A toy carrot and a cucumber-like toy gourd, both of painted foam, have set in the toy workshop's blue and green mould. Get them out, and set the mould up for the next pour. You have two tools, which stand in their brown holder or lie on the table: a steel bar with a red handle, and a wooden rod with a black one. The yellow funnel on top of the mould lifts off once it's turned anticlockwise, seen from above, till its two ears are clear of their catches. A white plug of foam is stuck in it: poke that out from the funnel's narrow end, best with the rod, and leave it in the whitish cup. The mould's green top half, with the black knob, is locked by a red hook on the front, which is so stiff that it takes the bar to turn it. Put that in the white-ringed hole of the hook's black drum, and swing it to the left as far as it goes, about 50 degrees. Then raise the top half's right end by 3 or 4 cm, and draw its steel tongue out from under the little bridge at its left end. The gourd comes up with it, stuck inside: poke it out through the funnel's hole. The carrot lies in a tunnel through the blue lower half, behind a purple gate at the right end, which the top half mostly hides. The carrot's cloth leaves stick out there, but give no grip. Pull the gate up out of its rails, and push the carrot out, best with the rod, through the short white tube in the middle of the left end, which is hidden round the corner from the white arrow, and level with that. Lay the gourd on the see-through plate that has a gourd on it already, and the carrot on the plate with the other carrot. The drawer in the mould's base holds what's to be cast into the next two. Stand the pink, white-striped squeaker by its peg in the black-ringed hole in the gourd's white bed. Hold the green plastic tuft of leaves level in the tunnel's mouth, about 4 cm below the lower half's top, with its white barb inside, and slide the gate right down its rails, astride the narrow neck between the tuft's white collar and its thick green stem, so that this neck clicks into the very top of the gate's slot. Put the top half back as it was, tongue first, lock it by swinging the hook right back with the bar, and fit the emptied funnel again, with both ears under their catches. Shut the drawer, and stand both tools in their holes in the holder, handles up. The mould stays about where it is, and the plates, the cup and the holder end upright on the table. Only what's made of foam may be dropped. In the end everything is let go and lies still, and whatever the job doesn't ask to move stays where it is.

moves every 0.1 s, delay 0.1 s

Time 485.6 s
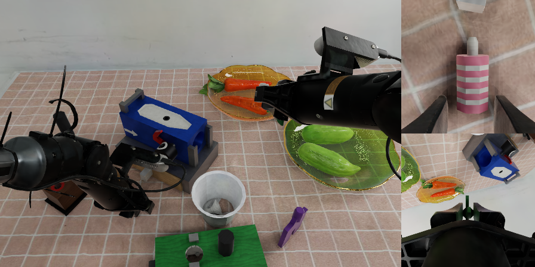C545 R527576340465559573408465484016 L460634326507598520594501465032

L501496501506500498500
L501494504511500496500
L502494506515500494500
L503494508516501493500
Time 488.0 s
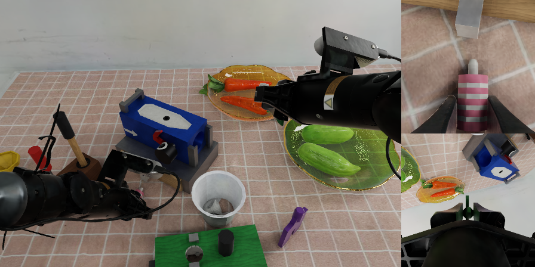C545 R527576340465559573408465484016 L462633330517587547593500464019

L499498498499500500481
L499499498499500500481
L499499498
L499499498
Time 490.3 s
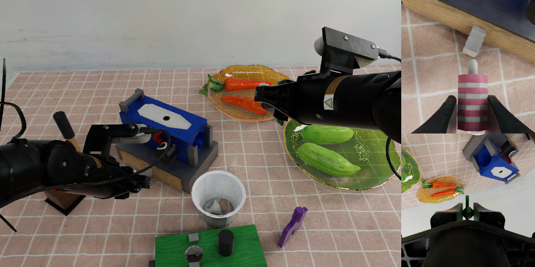C545 R527576340465559573408465484016 L463618330521588543598483487019

L503478511495480485490
L503478510494480484490
L504478510494480484490
L504477510494481484490
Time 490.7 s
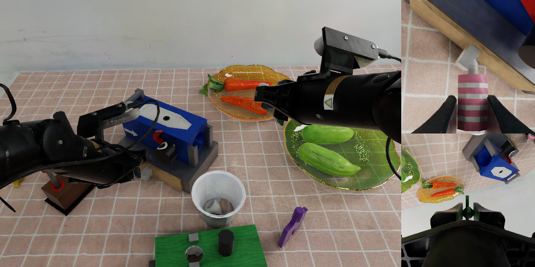C545 R527576340465559573408465484016 L464613333525587543594468510019

L504477510494481484490
L504477509494482484490
L505476509493482484490
L505476508493482484490
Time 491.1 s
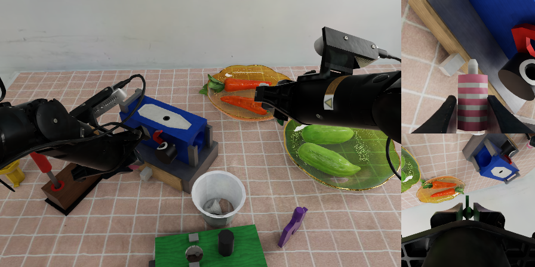C545 R527576340465559573408465484016 L466609336531585542583454531019

L505475508493482484490
L505475508493482484490
L505475508493483484490
L506476508492483483490
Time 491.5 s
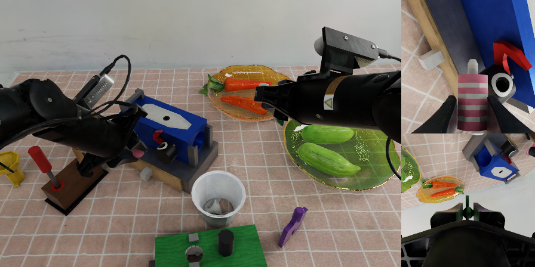C545 R527576340465559573408465484016 L469603338536583542567445551019

L506477507492484483490
L507478507492484483490
L507479507492485483490
L507482508492485482490
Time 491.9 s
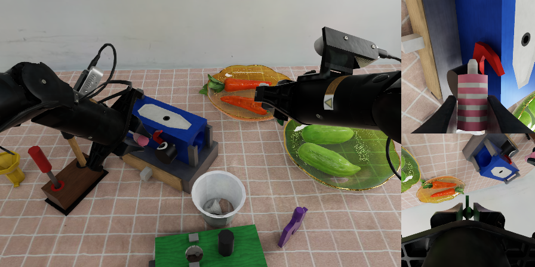C545 R527576340465559573408465484016 L472599341543580542545441567019

L508483508492485482490
L508485509492486482490
L508485509492486482490
L508486510491486481490
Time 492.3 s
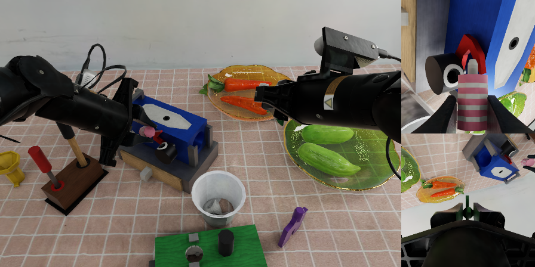C545 R527576340465559573408465484016 L475597344550576542522442579019

L508486510492486481490
L507485511492487481490
L507485512492487482490
L505484513492487482490
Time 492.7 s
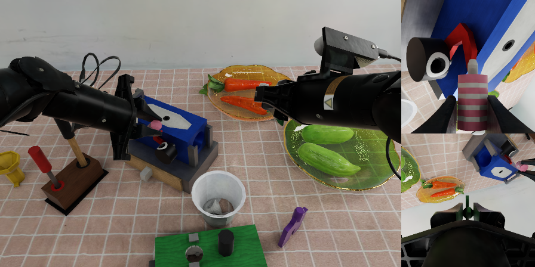C545 R527576340465559573408465484016 L478597347558570543497450586019

L505484513492487481490
L505483513492487481490
L504483514492487481490
L503482514492487481490
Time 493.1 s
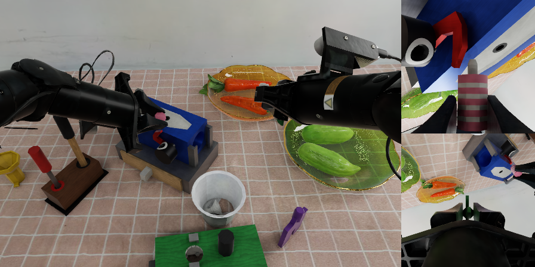C545 R527576340465559573408465484016 L480596351563563545475462589019

L502482515492487481490
L502482516492487481490
L501481516492487481490
L500481516492487481490
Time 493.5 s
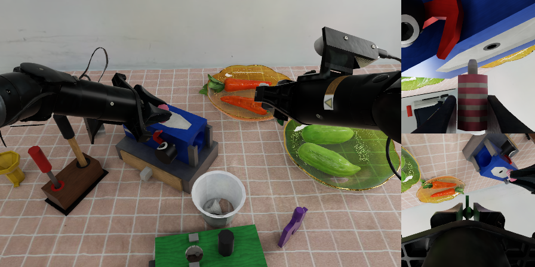C545 R527576340465559573408465484016 L482595356567556548455479587019

L499480517492487480490
L499486514495490484490
L499490510497493488490
L499493507499496492490
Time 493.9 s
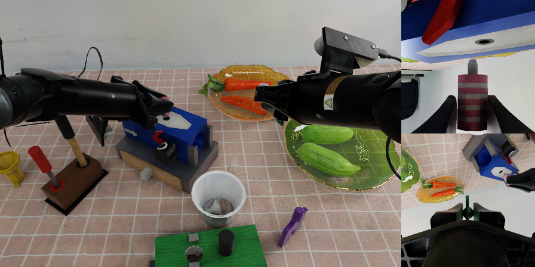C545 R527576340465559573408465484016 L482594360569549552441497581019

L498496504501498496490
L497498502502499498490
L497499501
L497498501
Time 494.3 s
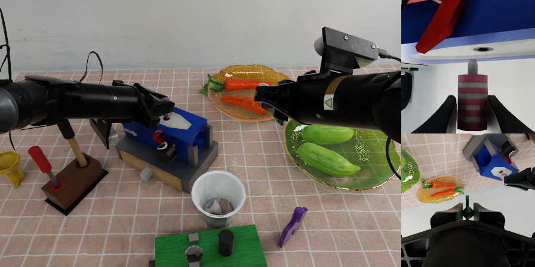C545 R527576340465559573408465484016 L482596362570548554439501579019

L497495500
L497492500
L497491500
L497491500
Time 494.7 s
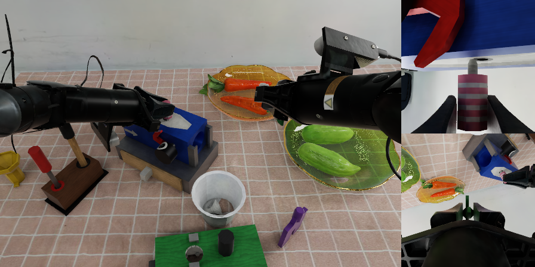C545 R527576340465559573408465484016 L482597362570547554439500579019

L497490500
L498491500
L500491499
L501491499
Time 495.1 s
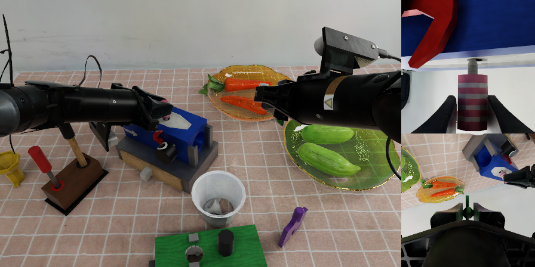C545 R527576340465559573408465484016 L481597362569547554438500579019

L501491499
L501491499
L501491499
L501492499
L501492499
L502493498
L502494499
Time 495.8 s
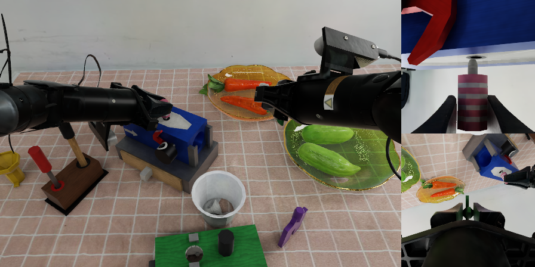C545 R527576340465559573408465484016 L481597362569547555438500578019

L502494499
L502495499
L502495499
L502495499
L502495499
L502495499
L502495499
L501496499
L501497499
L500498500
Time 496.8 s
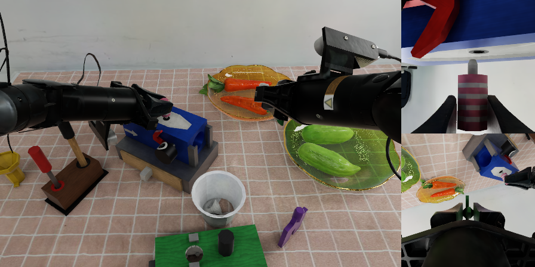C545 R527576340465559573408465484016 L482596362570546555439500579019

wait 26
L500501501
L500501503499500501490
L500502504
L500504504497500502490
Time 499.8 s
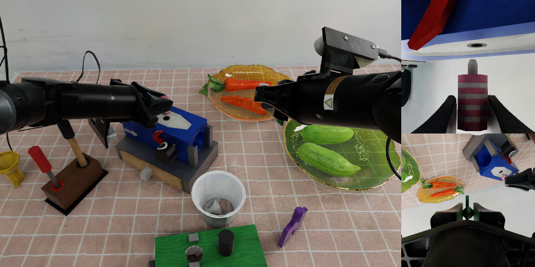C545 R527576340465559573408465484016 L482594362570545555439499579019

L500507502497500502490
L500509501497500502490
L500509500
L500509500
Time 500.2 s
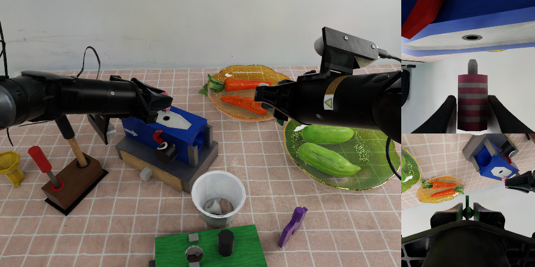C545 R527576340465559573408465484016 L481594363570546555438500579019

L500509500
L501508500
L500509500
L500509500
L500508500
L500508500
L501508500
L501508500
L500508500
L500508500
L500508500
L500510500
L500512501497500501490
L500513501497500500490
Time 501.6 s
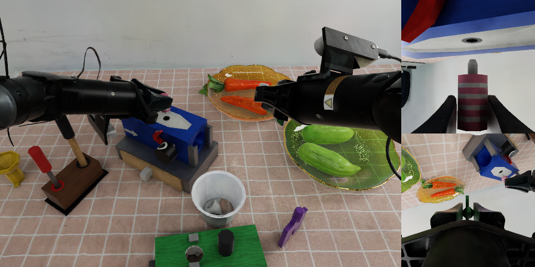C545 R527576340465559573408465484016 L481594363570547554438500579019

L500512501497500500490
L500509500
L500506500
L500505500
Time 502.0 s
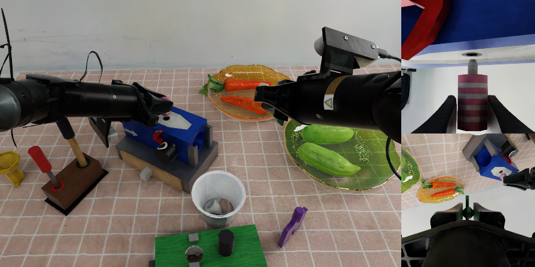C545 R527576340465559573408465484016 L481597363569548554438501579019

L500505500
L500504500
L500504500
L500504500
L500504500
L500504500
L500504500
L500503500
L500502500
hold
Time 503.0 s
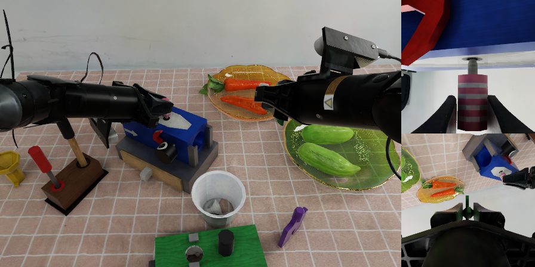C545 R527576340465559573408465484016 L481597363570548553438502579019

hold
L500503500
L500505500499500500490
L500507500498500500490
L500508500
L500510501498500500490
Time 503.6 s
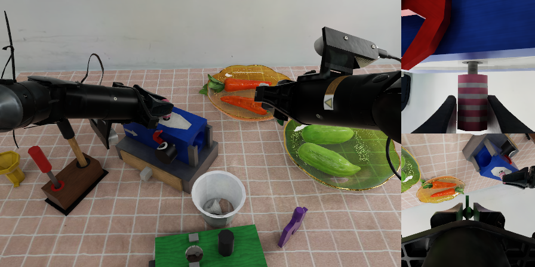C545 R527576340465559573408465484016 L481598363570549553439503579019

L500511501497499501490
L500507501
L500503500
L500503500
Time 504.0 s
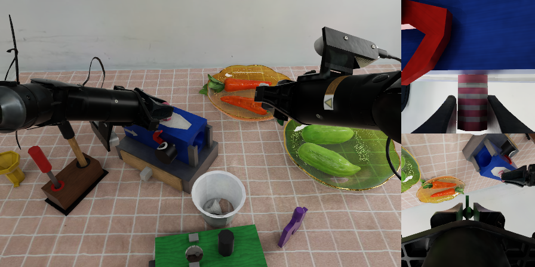C545 R527576340465559573408465484016 L481600363570550552438505579019

L500503500
L500503500
L500503500
L500503501
L499503501
L499503501
L499503501
L499503501
L499503501
L499503501
L500503500
L500502500
L500502500
R509498512507501499490 L500502500500500500523
R518495524514501497490 L500502500500500500523
R518495525514501497490 L500502500500500500517
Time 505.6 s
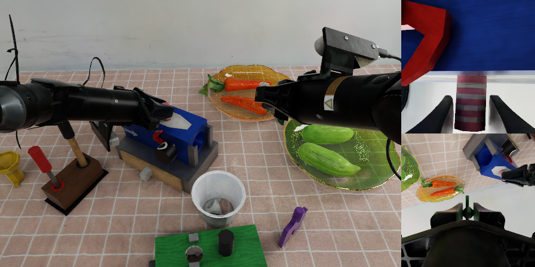C545 R528576342465557575408466483016 L481601364569550552438505578032

R519495530516499497490 L502486497
R519497534518497496490 L502472495
R517503537520492495490 L502460494
R512507536520488494490 L503452494
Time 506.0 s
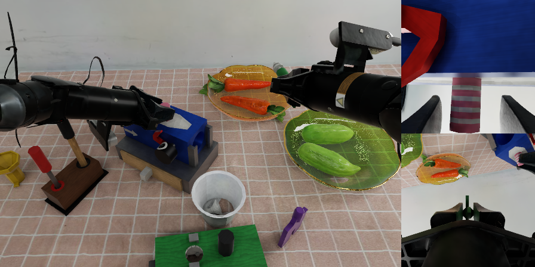C545 R535574352466543584407473476016 L480599364567552552437505577041

R504515530515483495490 L512456487504507503500
R498520524511479497490 L519463481505513509500
R494528517506476499490 L524476476507517513500
R492531512502475500490 L526485474507518514500
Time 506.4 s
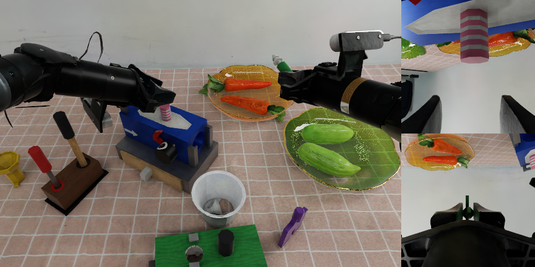C545 R537580362453531583412483456016 L483588362567554550442497581041

R492532507498476502490 L524494474508518515500
R493534504496476503490 L522498475509518515500
R496522501496484503490 L521500475509518515500
R498510500498492502490 L520501476510518515500
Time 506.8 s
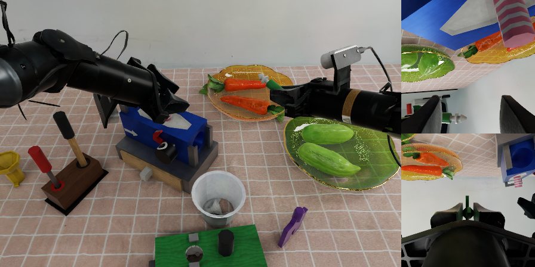C545 R535592365433532567427481435016 L490589355565563542459482590041

L519501477511519514500
R500497502 L518501477511519514500
R501498502 L516502477511519514500
R501499502 L516503477511519514500
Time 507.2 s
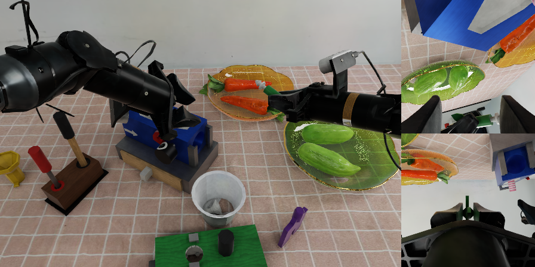C545 R534593364429532563430480432016 L496591349562569536482468593041

R501499502 L514504478511519514500
R501499502 L513505478511519514500
R501499502 L512504479511519513500
R501499502 L512503480512519513500
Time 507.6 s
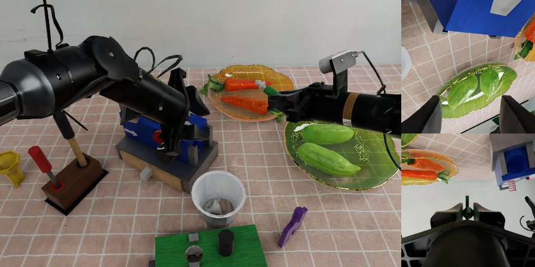C545 R534593364429532563430480432016 L500595343558575531507457590041

R502499502 L512502481512519513500
R502499502 L511501482512518513500
R502499501 L510500482513518512500
L510500483513519512500
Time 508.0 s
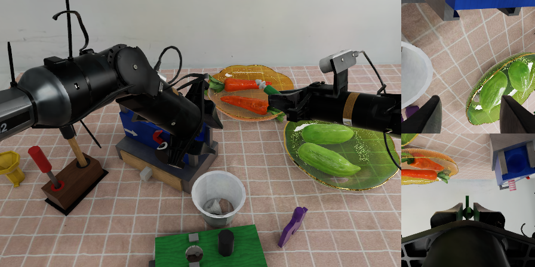C545 R534593364429531563430480431016 L504597337553580528532450581041

L510500483513519511500
L509499484513519511500
L509499484513519511500
L509498485513519511500
